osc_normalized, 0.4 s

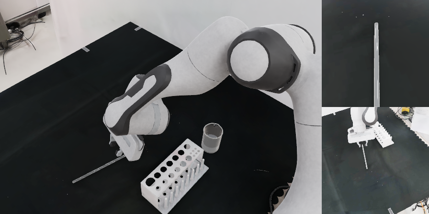R 589 73 80, 11 46 -88, 97 -24 0, 31. Camera 97 376 907, 46 -49 -74, -73 -69 0

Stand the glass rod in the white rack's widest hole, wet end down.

[0.024, 0.045, -0.059, 0.023, -0.007, 0.001, 0.13]
